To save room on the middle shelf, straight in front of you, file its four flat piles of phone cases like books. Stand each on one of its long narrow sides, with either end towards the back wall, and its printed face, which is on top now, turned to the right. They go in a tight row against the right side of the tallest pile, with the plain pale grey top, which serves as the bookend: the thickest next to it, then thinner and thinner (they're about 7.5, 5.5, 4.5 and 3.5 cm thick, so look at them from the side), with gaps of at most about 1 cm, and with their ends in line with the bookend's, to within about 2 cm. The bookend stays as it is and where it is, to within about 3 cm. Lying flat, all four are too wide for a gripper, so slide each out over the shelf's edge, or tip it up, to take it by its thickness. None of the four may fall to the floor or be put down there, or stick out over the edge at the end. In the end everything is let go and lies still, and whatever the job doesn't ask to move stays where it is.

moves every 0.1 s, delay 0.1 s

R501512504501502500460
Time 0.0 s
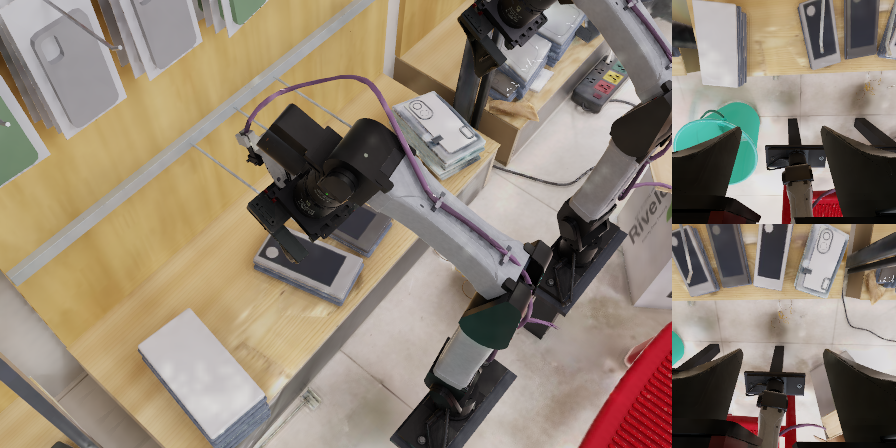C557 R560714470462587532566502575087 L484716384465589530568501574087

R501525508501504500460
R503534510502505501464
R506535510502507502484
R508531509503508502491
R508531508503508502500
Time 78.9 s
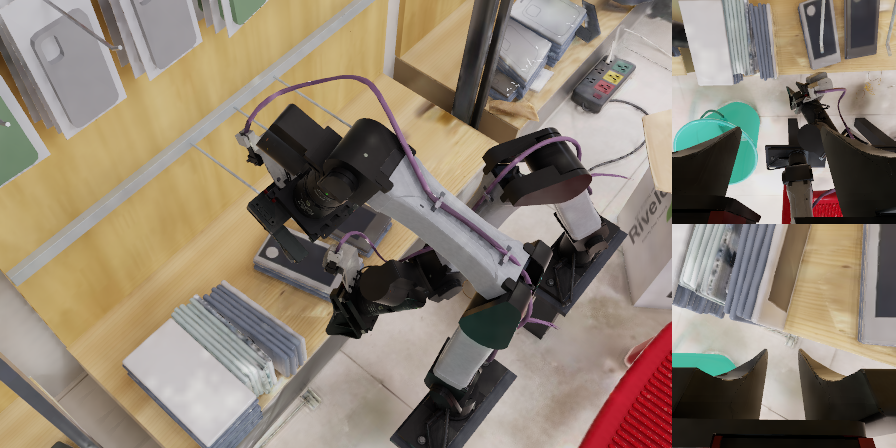C557 R491796387418556513535531588033 L484716384465589530568501574087

R527509530509487496500
R525508523508487496500
R523506522506488497500
R524506524506489498500
R523506523505491498500
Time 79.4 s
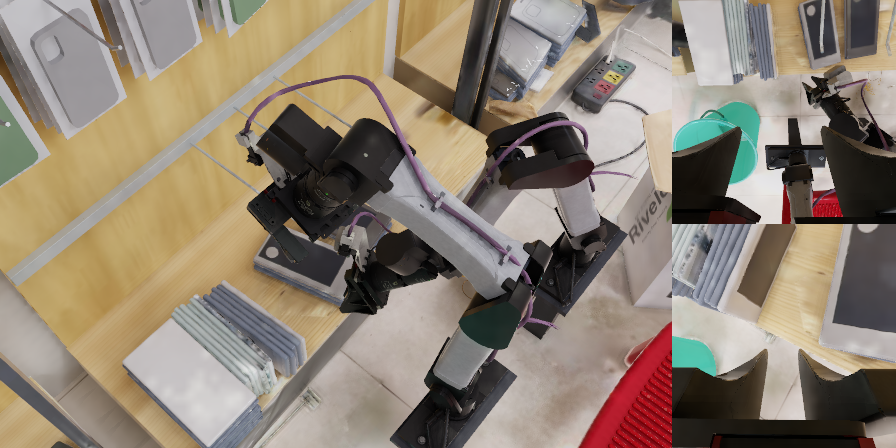C557 R496797398417555506523525594033 L484716384465589530568501574087

R522506516505492497500
R520505514504493497500
R518504513503494498500
R518504514503495498500
R519505514503495498500
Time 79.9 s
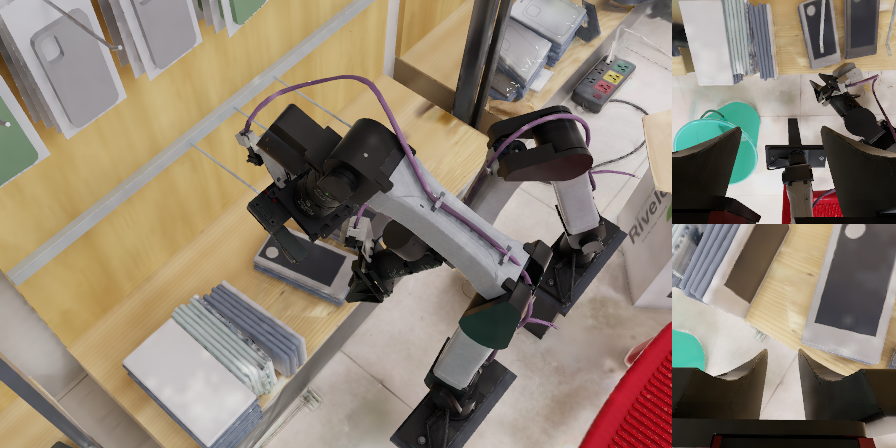C557 R499797403416554503517522596033 L484716384465589530568501574087

R519505514503495498500
R519505514503495498500
R518504511503496497500
R517504507503496497500
R515503506502497497500
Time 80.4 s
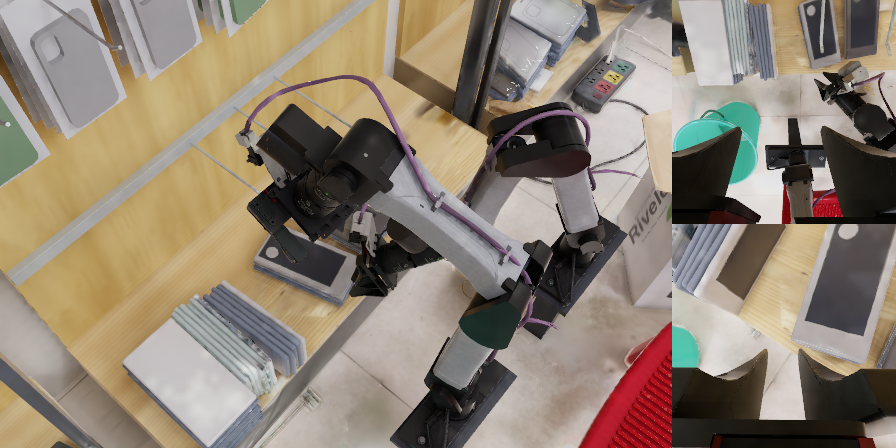C557 R500798405415553501514521597033 L484716384465589530568501574087

R516505506502498497500
R516505507502498497500
R516505507502499497500
R515505507502499497500
R515504507501499497500
R515504507501499497500
R515504507501499497500
R515504507501499497500
R515504507502499497500
R511504505502499497500
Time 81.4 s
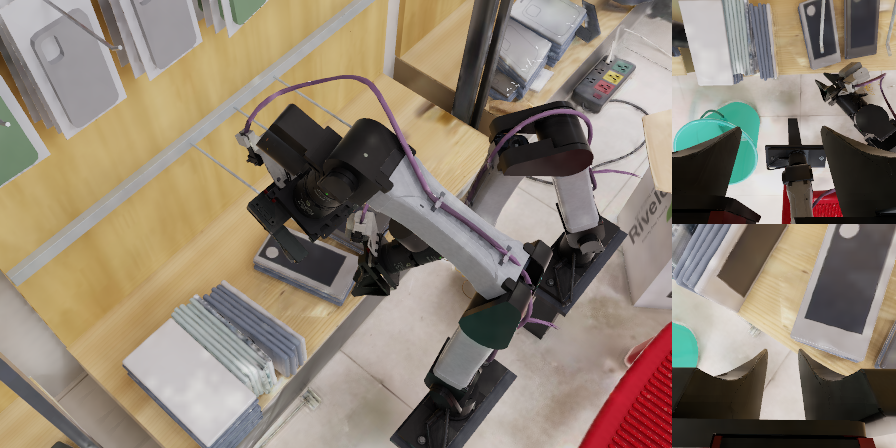C557 R502798406416554500513520597033 L484716384465589530568501574087

R507503503
R506503502
R505502502
R505502502
R505502502
R505502502
R505502502
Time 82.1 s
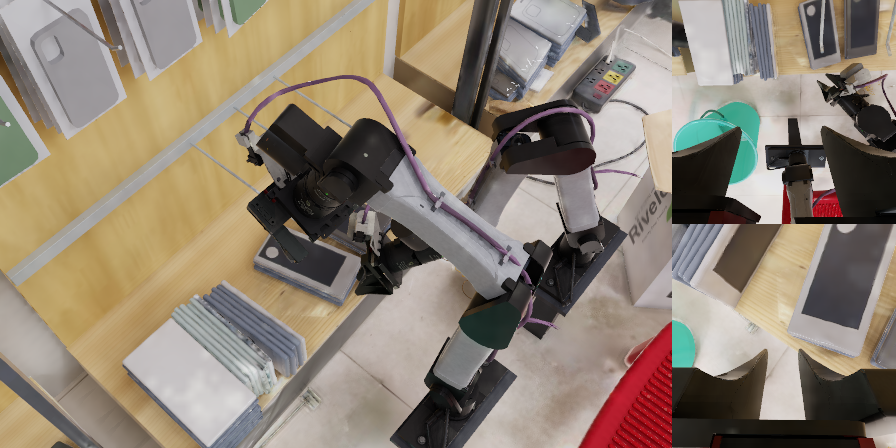C557 R503798406416555500512519597033 L484716384465589530568501574087

R504502502
R502501501
hold
hold
hold
R486502502500500502500 L492504497501501500460
